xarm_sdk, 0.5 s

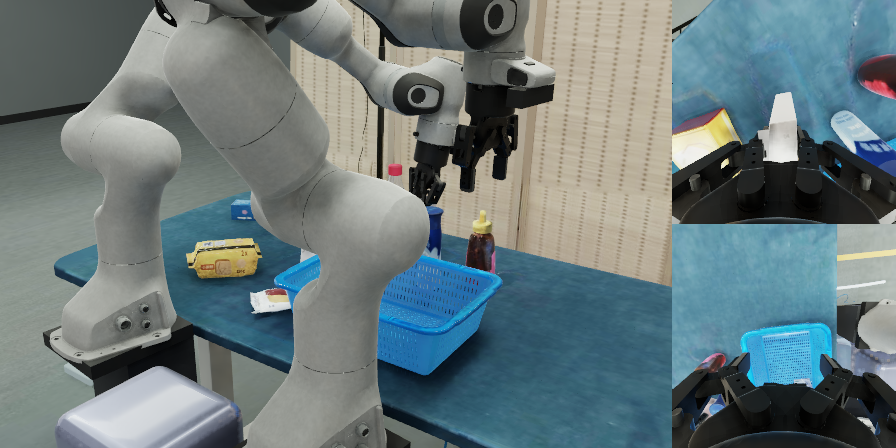R 332 -258 321, 0 1 -100, -100 1 0, 85. L 618 67 127, -16 8 -98, -45 -89 0, 30. Camera -589 -802 633, 69 64 -34, 68 -73 0
right.set_servo_cartesian([332.4, -257.6, 321.1, 179.9, 0.5, -90.6])
right.set_gripper_position(849)
left.set_servo_cartesian([618.0, 67.4, 126.9, 179.8, 10.2, -27.0])
left.set_gripper_position(298)

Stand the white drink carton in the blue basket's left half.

left.set_servo_cartesian([618.1, 68.4, 232.1, 179.8, 10.3, -27.0])
left.set_gripper_position(0)
